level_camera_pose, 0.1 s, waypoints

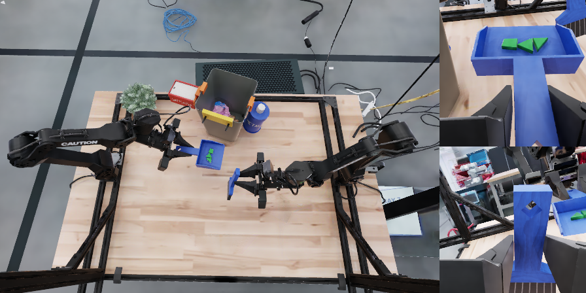R 60 820 241, -100 8 4, 6 26 96, 24. L -104 851 350, 89 43 -16, -18 0 -98, 24. Camera 1031, 0 92 40, 100 0 0
R515705310400508504506526596024 L474713337589543484482500402024

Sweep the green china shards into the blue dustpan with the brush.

R516702309400504496497529596000 L473706338589544489488500401000
